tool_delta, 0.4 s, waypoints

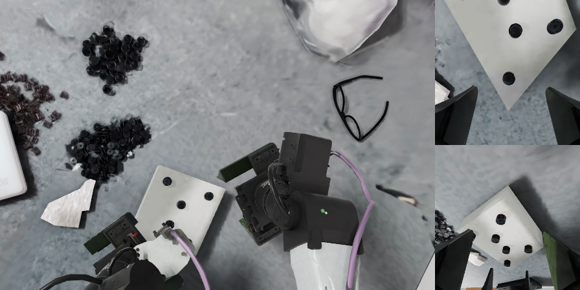R 219 642 -4, 6 98 17, 49 12 -86, 87. L 49 677 -97, 49 77 40, 63 0 -78, 86. Camera 749, 27 95 13, 96 -28 0

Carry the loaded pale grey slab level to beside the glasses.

R490490523498495510500 L504501495495513505501
